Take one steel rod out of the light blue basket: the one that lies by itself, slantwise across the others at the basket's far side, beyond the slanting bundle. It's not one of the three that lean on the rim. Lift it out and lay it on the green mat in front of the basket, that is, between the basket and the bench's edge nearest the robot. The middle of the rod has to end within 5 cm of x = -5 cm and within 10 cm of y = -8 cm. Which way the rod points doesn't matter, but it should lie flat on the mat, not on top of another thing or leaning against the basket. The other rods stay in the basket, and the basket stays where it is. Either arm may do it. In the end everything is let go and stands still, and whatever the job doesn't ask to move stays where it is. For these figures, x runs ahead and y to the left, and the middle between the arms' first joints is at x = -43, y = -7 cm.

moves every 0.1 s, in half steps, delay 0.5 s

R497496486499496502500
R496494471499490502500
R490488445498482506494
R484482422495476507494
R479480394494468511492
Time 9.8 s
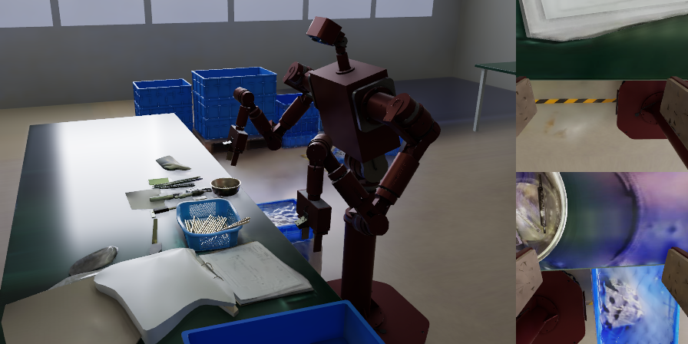C520 R469685801474596491471501596074e518672836 L539683604498600502465498594074e586665602

R475478376493462512493e461486450
R474480372493460512492e462484446
R472482373495460515493
R475486370493460512491
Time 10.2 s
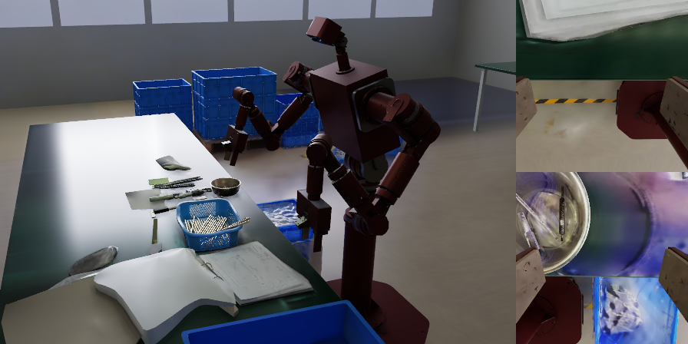C520 R467683790472595487460501591069e514671831 L539683604498600502465498594074e586665602

R476490368493460512493
R475492370493460512492
R475494370493460512493e494484430
R474498372493462512491e499484425
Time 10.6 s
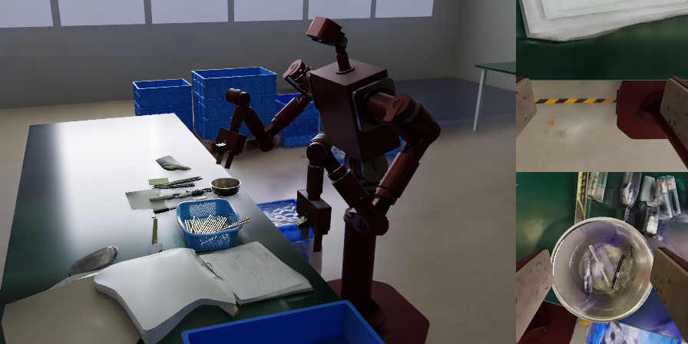C520 R460678763468591473434500575058e507669820 L539683604498600502465498594074e586665602

R476498368493460512492
R477500368493460512491
R477502370493462512493
R479502382493464512494e501468426
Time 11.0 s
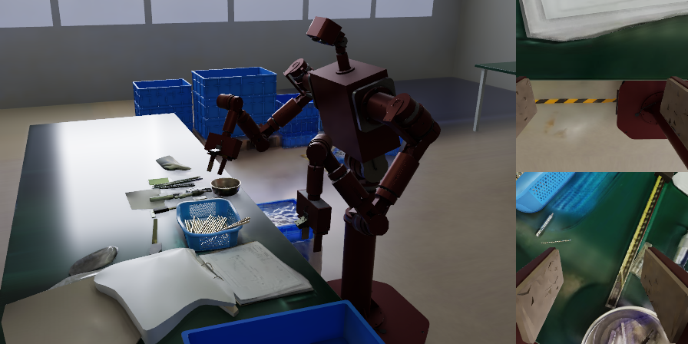C520 R454676735470586459414495551046e502665807 L539683604498600502465498594074e586665602

R481506395496468511500e519468413
R488502415497476508500
R493500431496482505500
R498502453497488503500
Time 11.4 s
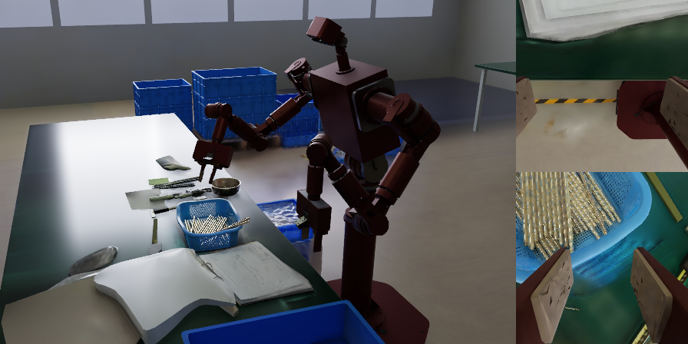C520 R448676711475582448405489528034e501660795 L539683604498600502465498594074e586665602

R503502469497492501500
R504502484
R506500494
R505502498
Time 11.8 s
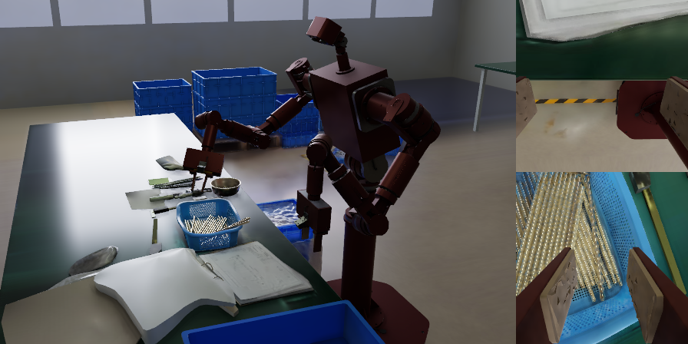C520 R443676691482578440402482507029e504653778 L539683604498600502465498594074e586665602

R503502497
R503500497
R503500497
R503502497
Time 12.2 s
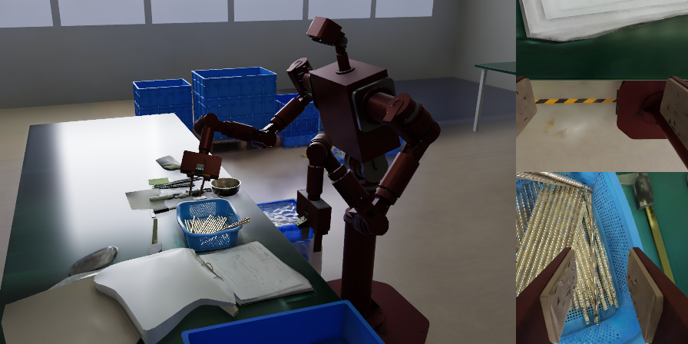C520 R443677686484577438402481502029e509649769 L539683604498600502465498594074e586665602

hold
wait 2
R500508500
R498518499502502501500
R497538497504502499500
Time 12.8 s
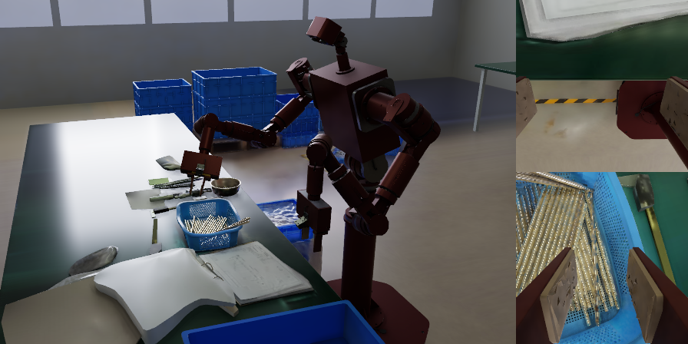C520 R443676685484577438402481502029e509649769 L539683604498600502465498594074e586665602

R494552498
R492562497503504499491
R491572495504506499491
R493564495504504499495e491506512
R495554496e487502512
R494544498503502499500
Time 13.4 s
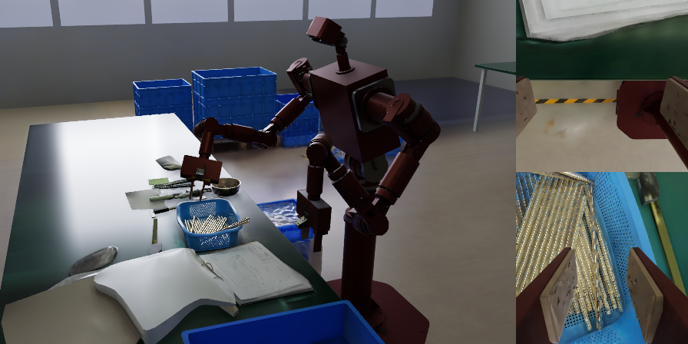C520 R443684685483578439402481503029e509650769 L539683604498600502465498594074e586665602

R496532499
R498520499
R498512499
R498506499
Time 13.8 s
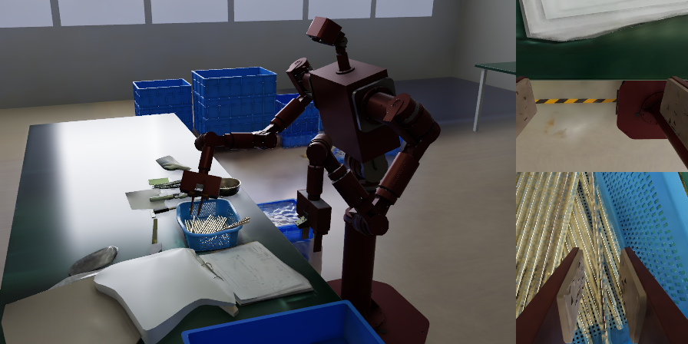C520 R441697684482580442402482505019e509651771 L539683604498600502465498594074e586665602

hold
hold
hold
R500502500502500501500
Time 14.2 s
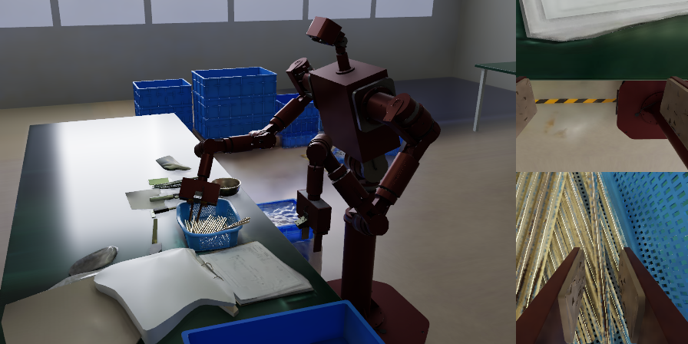C520 R440703684482580443402482506019e508651771 L539683604498600502465498594074e586665602

R498504499
R499504497
R498504499
hold
R500504500
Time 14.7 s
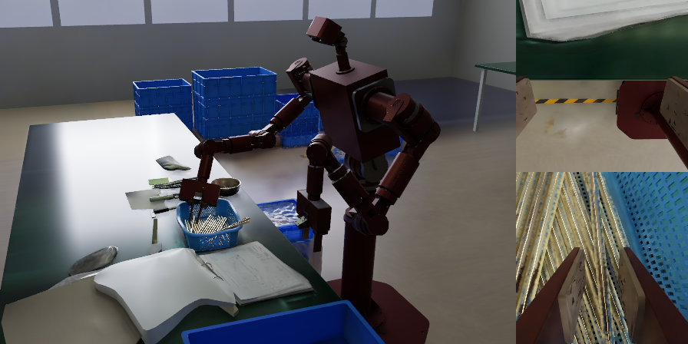C520 R440703684482580443402482506019e508651771 L539683604498600502465498594074e586665602

R500506500
R500504500
R500500500
R500500500
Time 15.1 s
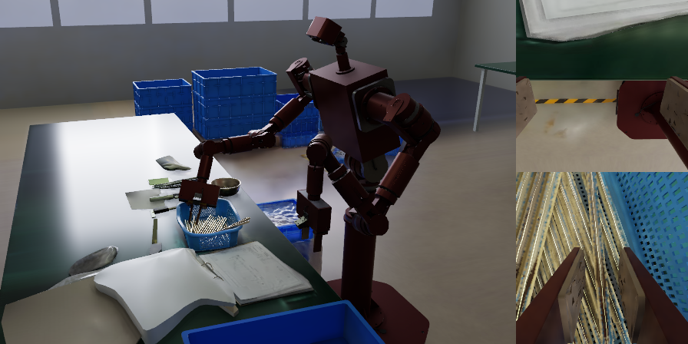C520 R440704683482580443402482506019e508650771 L539683604498600502465498594074e586665602

hold
hold
R500500500500500500481
R500500500500500500481
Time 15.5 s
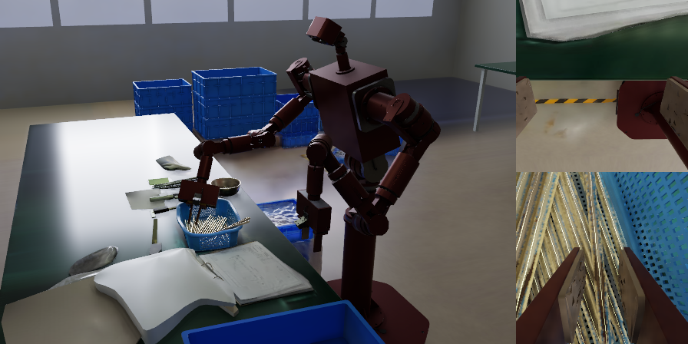C520 R440704683482580443402482506019e508650771 L539683604498600502465498594074e586665602

R500500500500500500494
R500500500500500500494
R500500500500500500494
hold
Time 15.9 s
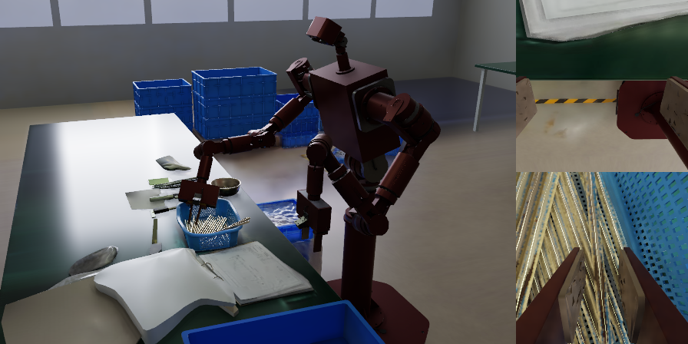C520 R440704683482580443402482506006e508650771 L539683604498600502465498594074e586665602

R503494499503500503494
R504486499508502507494
R508480503514504514494
R513474500519502518494
R516472502523500519494
R517468506525500520494
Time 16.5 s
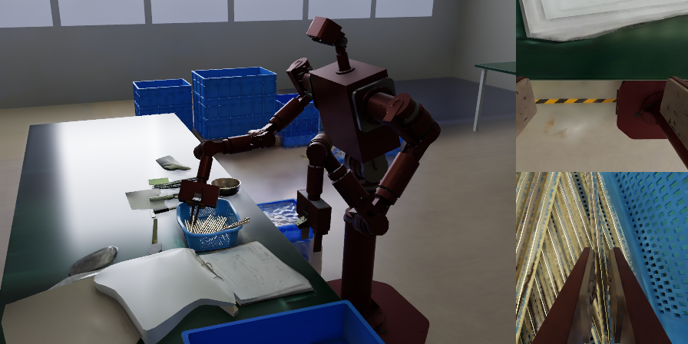C520 R440704683481581444402481506007e508650770 L539683604498600502465498594074e586665602

R511468510523500519494
R507474515524498517494
R510476520516502510494
R513478524508504503494
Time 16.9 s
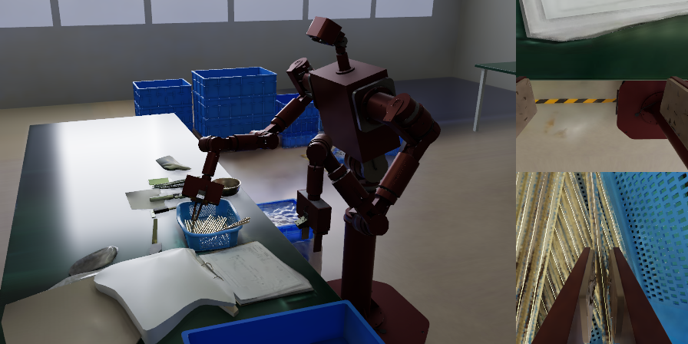C520 R442699684470585456405469504007e512651768 L539683604498600502465498594074e586665602

R508490513e494504506
Re490500505
hold
hold
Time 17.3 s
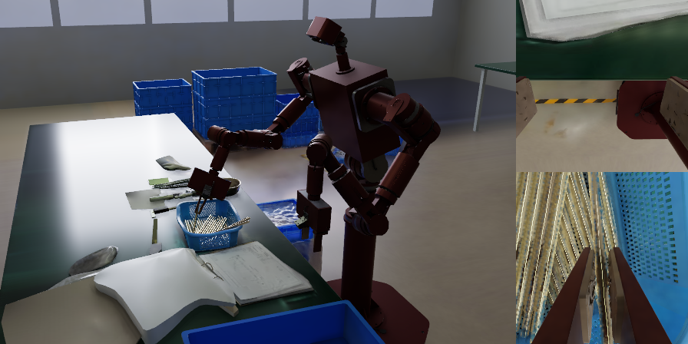C520 R445693687460587470409458498007e515650764 L539683604498600502465498594074e586665602

hold
R508490503497500497494
R515480505495500492494
R533468514488498485494
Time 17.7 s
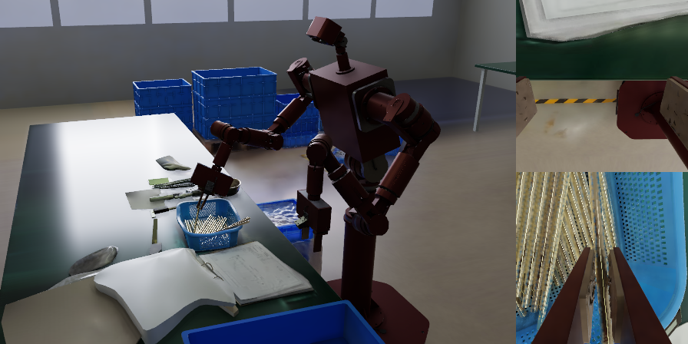C520 R446692689459587472410457499007e515651765 L539683604498600502465498594074e586665602

R550458520483498481494
R576462532478496477494
R598470540476494472494e526548541
R605488544476496468494e528552551
R606500547476496468494
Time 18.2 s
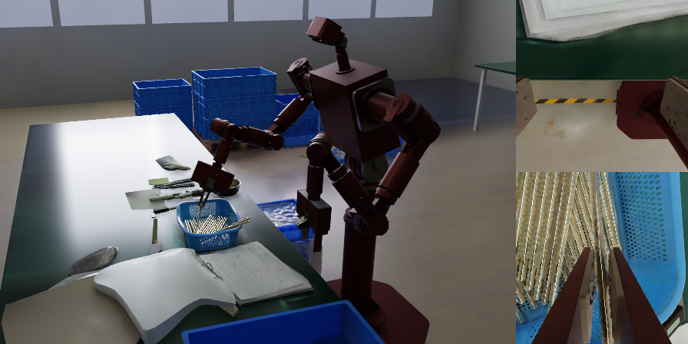C520 R448688690464588469408461500007e516652765 L539683604498600502465498594074e586665602

R605510544482496479494
R605522544490498486494e560554558
R583552536495500492494e553552572
R560580528
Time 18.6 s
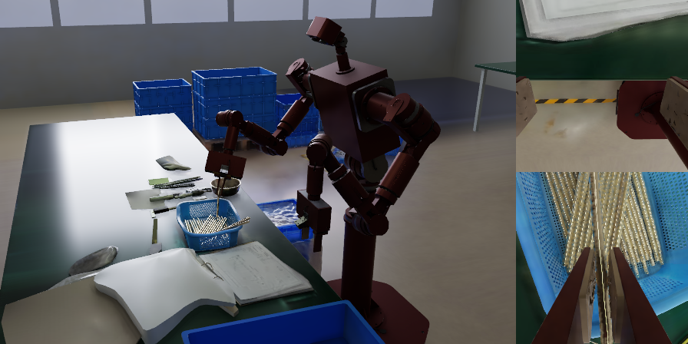C520 R469680698484586451402483501007e523661773 L539683604498600502465498594074e586665602

R534580517
R512576507
R503562503e507516541
R502548501e497512537
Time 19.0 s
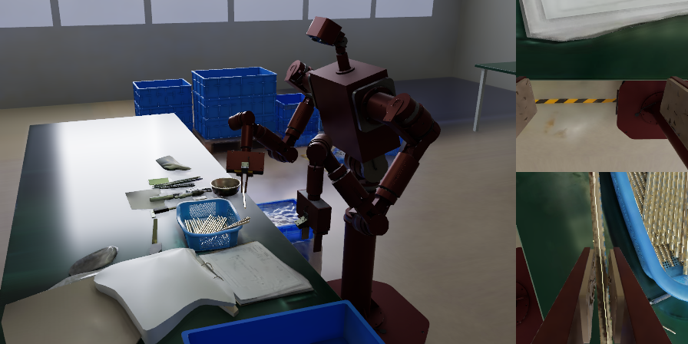C520 R490685707496581442400495501007e535671783 L539683604498600502465498594074e586665602

R499534502
R500518500
R500508500
hold
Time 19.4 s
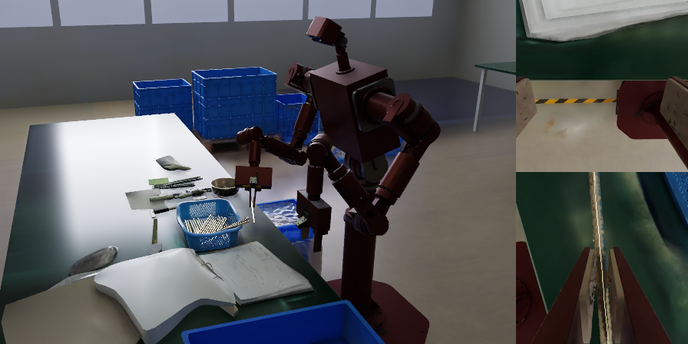C520 R494702709496582443400496501007e543677793 L539683604498600502465498594074e586665602

hold
hold
R499502502
R501504503
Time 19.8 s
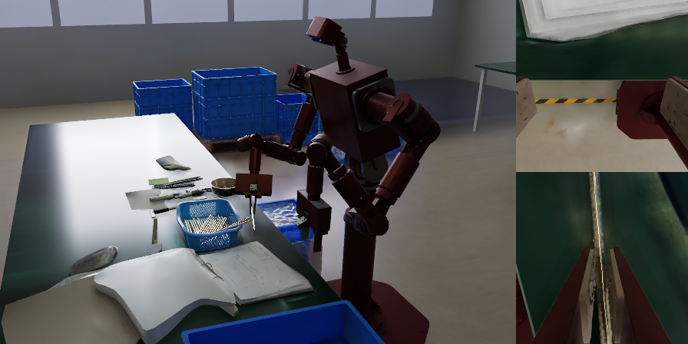C520 R494706709495582443400495501007e543678796 L539683604498600502465498594074e586665602

R501504503499498502494
R500504500
R500506500
R499506502
Re490502511
R500500500
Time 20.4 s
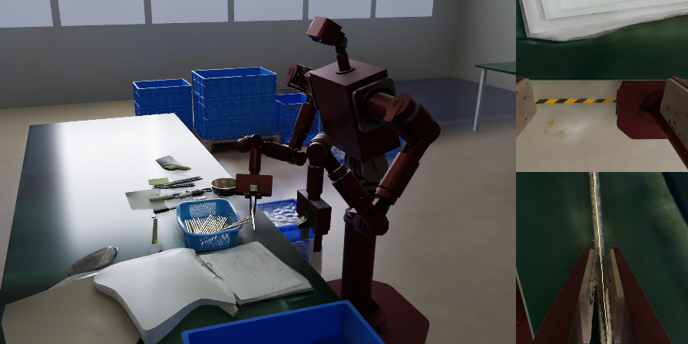C520 R494707709495582443400495501007e543678797 L539683604498600502465498594074e586665602

hold
hold
hold
R500500500500500500514
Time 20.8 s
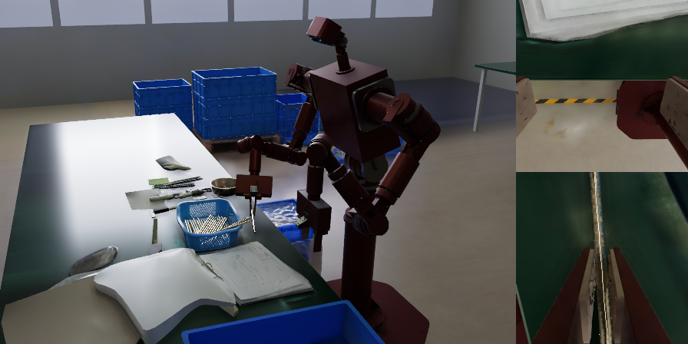C520 R494707709495581442400494500007e543679798 L539683604498600502465498594074e586665602

R500500500500500500514
hold
hold
hold
hold
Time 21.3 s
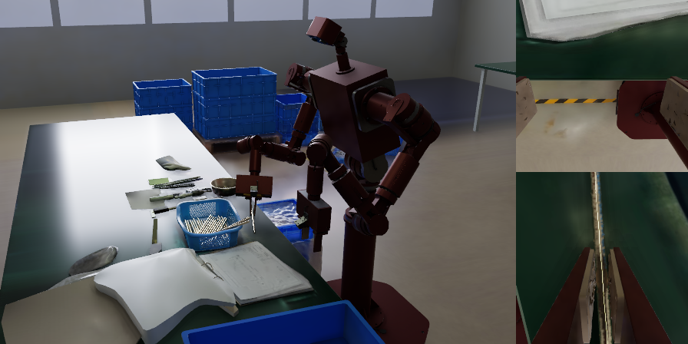C520 R494707709495581442400494500011e543679799 L539683604498600502465498594074e586665602

R500486500
R500474500
R498452510500500500509
R500432519500500500509
R497420544500500500512
R497414567500500500510
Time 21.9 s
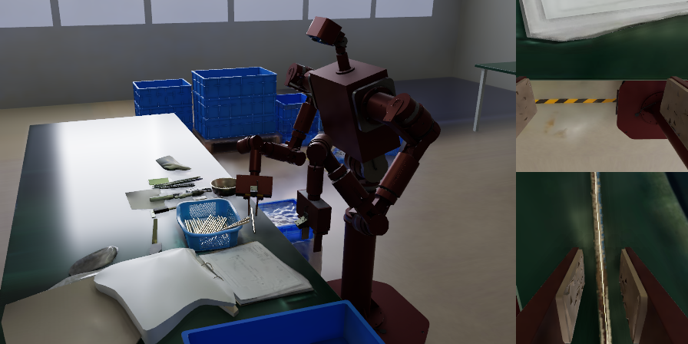C520 R494707710495581442400494500020e542679798 L539683604498600502465498594074e586665602

R495430566499500502508e461496520
R496450558499500502506e464496523
R496470539
R498482523
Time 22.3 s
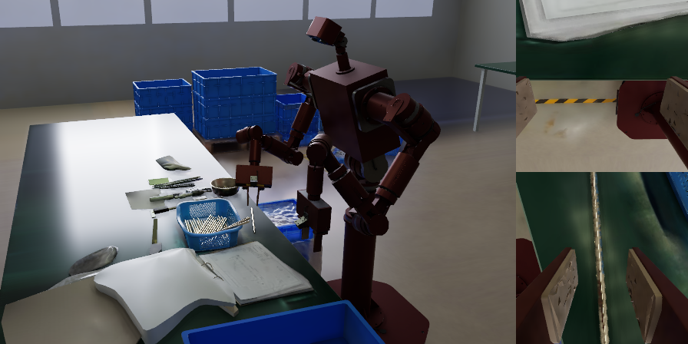C520 R494693715496582442400495500037e537678798 L539683604498600502465498594074e586665602

R500490511
hold
hold
hold
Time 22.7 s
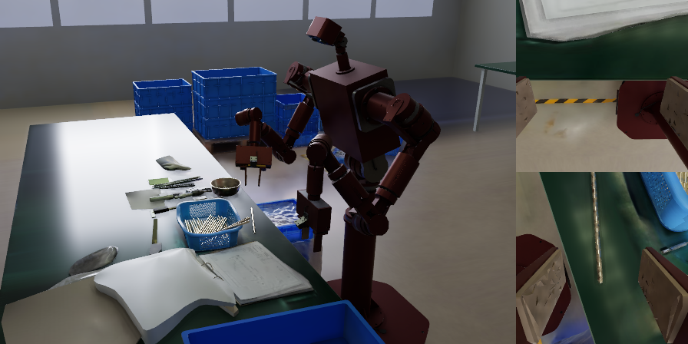C520 R493681727495581442400494501044e532677800 L539683604498600502465498594074e586665602

hold
hold
hold
hold
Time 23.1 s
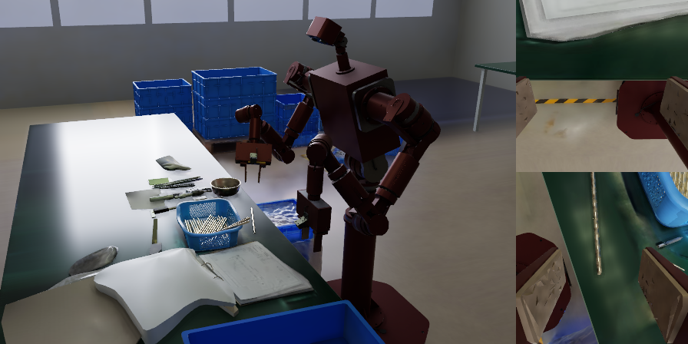C520 R494680728495581442400494500044e530677801 L539683604498600502465498594074e586665602

hold
hold
hold
hold
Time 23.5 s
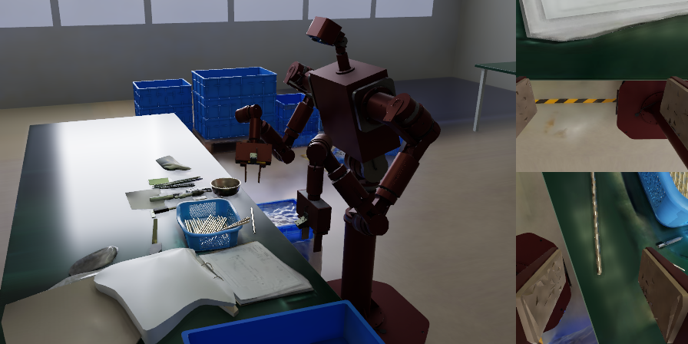C520 R494680728495581442400494500044e530677801 L539683604498600502465498594074e586665602

hold
hold
hold
hold
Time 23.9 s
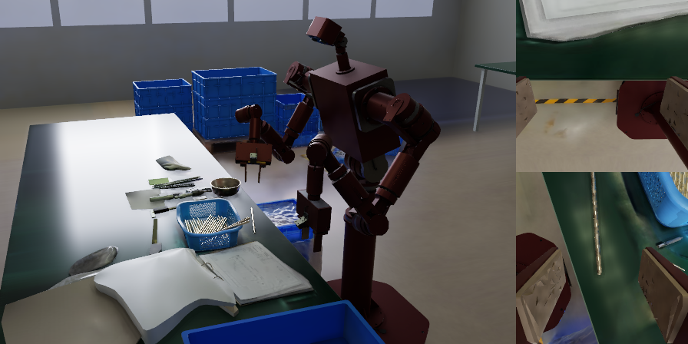C520 R494680728495581442400494500044e530677801 L539683604498600502465498594074e586665602

done
